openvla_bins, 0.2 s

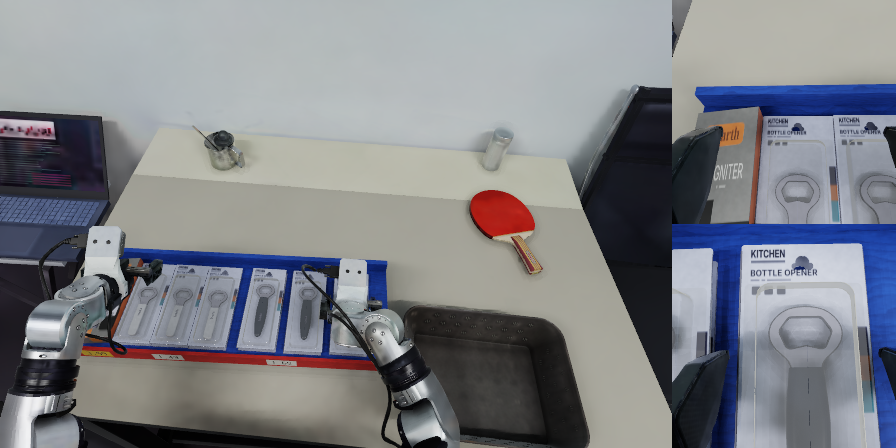R 27 147 765, 3 -2 100, 100 6 -3, 74. L -357 68 709, -3 -27 96, 99 9 5, 79. Camera 774, 3 -63 -78

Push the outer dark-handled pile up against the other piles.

128 127 127 128 128 128 232 128 128 128 128 128 128 255
